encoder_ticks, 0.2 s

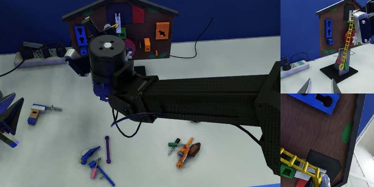R joints 50 120 91 34 51 -118, 479 47 276, 100 -2 0, 0 42 91, 8. L joints 18 96 19 94 54 -11, 359 268 187, 79 -60 14, -61 -80 -1, 23. Camera -43 22 618, 68 -6 -73, -9 -100 0
2613,3419,3080,2432,2631,710,8,2248,3140,2269,3112,2664,1922,23

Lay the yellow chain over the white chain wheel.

2603,3425,3093,2419,2615,711,0,2248,3140,2269,3112,2664,1922,22
